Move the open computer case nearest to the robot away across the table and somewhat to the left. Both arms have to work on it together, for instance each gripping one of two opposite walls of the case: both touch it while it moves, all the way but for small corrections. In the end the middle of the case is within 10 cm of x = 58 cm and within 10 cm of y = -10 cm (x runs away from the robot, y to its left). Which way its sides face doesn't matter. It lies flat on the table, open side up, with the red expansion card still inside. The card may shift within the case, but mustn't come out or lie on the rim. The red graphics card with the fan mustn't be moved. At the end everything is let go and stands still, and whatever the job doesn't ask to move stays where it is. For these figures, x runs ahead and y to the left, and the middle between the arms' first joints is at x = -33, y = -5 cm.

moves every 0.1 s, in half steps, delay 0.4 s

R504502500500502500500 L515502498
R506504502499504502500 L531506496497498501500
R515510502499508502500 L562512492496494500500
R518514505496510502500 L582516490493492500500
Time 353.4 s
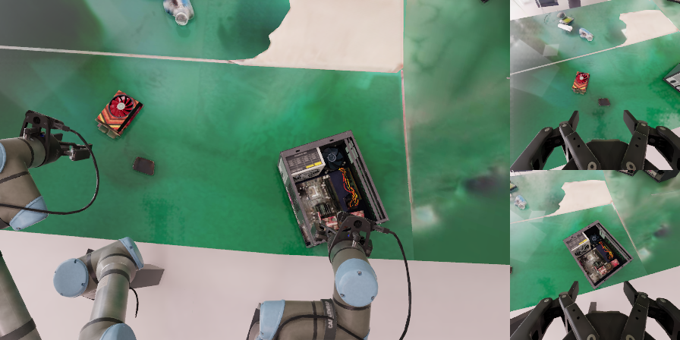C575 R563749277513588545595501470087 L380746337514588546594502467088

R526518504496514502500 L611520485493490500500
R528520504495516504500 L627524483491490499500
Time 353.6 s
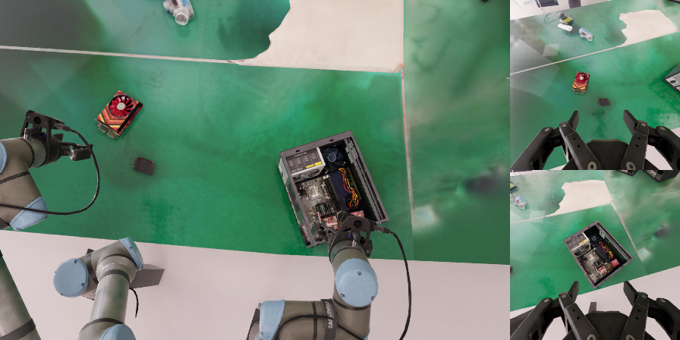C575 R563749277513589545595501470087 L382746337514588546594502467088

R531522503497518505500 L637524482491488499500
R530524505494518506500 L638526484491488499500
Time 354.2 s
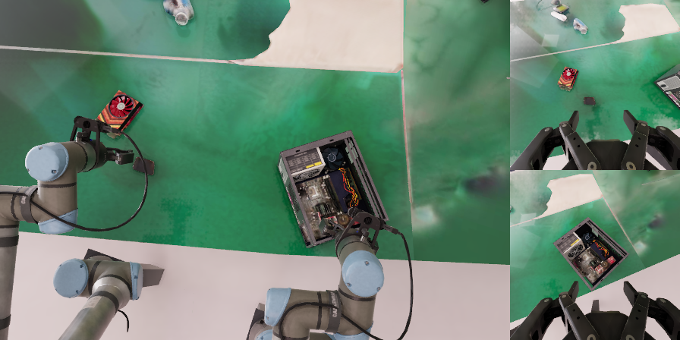C575 R570753278516590540591503458087 L410751333511591541597500476088

R532530506494520506500 L638530484490488501500
R532528506495520504500 L637532482490488501500
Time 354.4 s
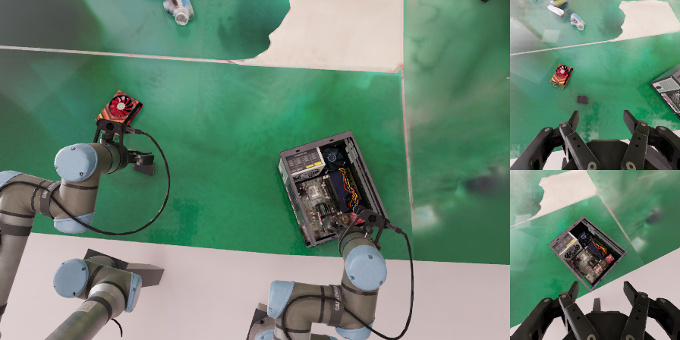C575 R573756279516592537588503453087 L423754331509592538598499479088

R532530506495520504500 L635534481490488501500
R530530505495518504500 L635536481488488500500
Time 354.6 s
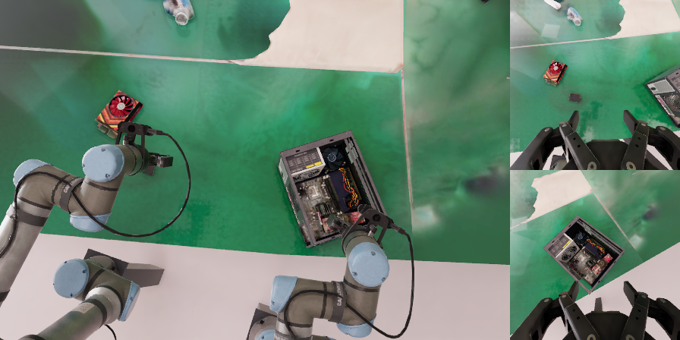C575 R575758279517592535585504448087 L435756330508593536599498483088

R530534505494520506500 L635536481488486500500
R530534505494520506500 L637538482488486500500
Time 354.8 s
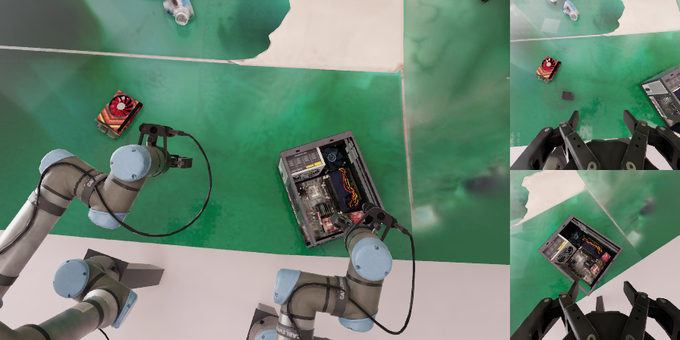C575 R578761280518593532582504443087 L448759328506594533599498487088

R530536505494522506500 L635540481488486500500
R532536506494522506500 L635542481488486500500
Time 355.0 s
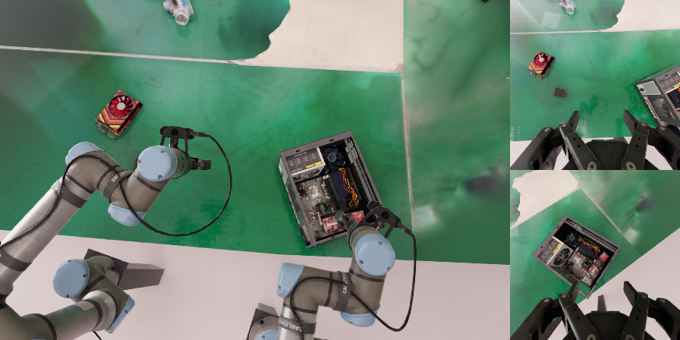C575 R581764280518594529578504438087 L460762327505595530600498491088

R532538506496524507500 L633542480488484500500
R532538506494524506500 L635544481488484500500
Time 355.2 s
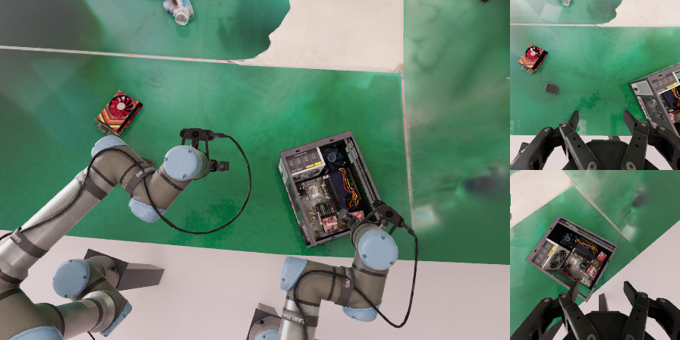C575 R584767280518595526574504433087 L473766325504596527600497496088

R530542505494524506500 L632548482486484500500
R530546505493526507500 L632552482484482499500
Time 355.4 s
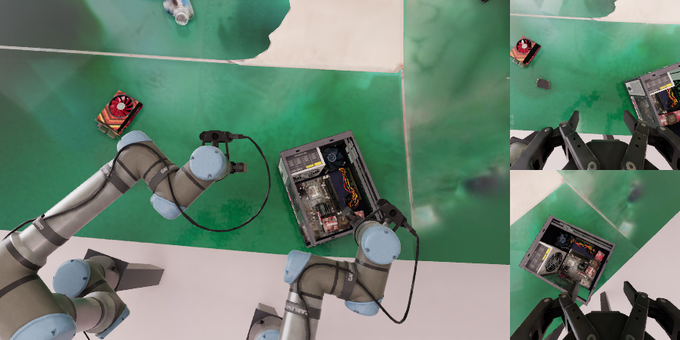C575 R586770281518596523569504428087 L485769324503597524600497500088

R532550506493530507500 L629556480484480499500
R532554506492532509500 L629560480484478499500
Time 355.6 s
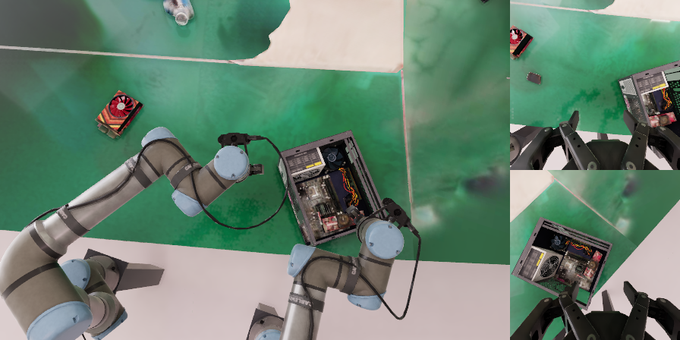C575 R589774281518596520563504423087 L497773322502598520600497505088

R530556505490532508500 L611560483481478500500
R526554504490534508500 L597560486481478500500
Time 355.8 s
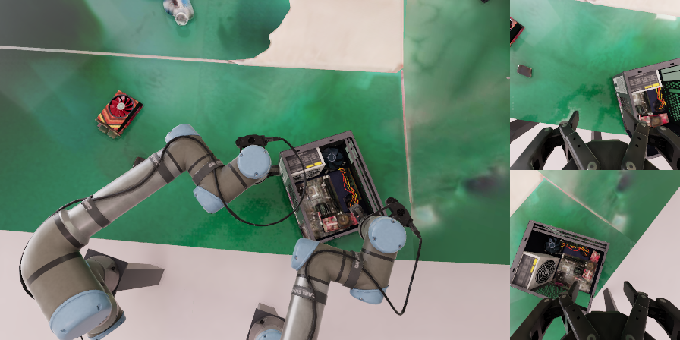C575 R592778282518597517557504418087 L509777320501599516599497511088

R518550505494524506500 L567556488486484500500
R517546504498516503500 L550552492493490500500
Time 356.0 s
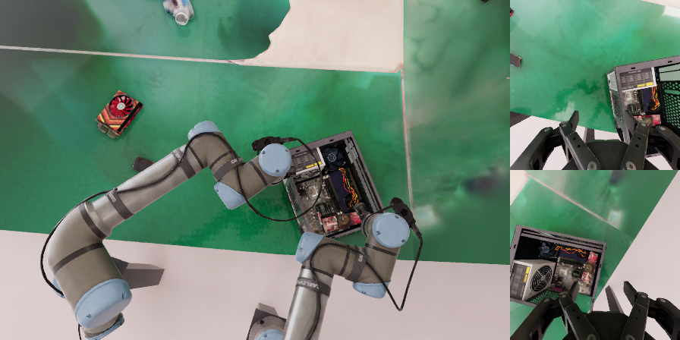C575 R594782282517598514551503414087 L518781319501599512599497516088

R511536502 L525538494
R506528502 L515528498
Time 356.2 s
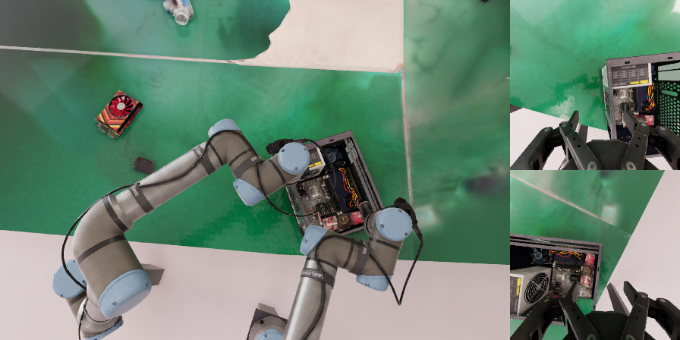C575 R597788282515599508540501408087 L531787317500600505597499525088

R502514501 L506516499
R502506501 L503512499
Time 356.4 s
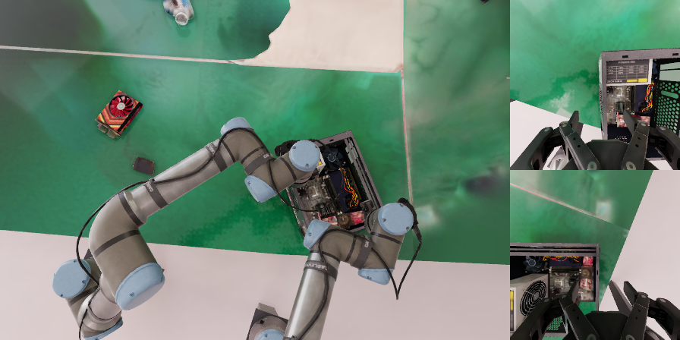C575 R599792283514599505532500405087 L537792316500600501596500530088

L501504498
L501504498
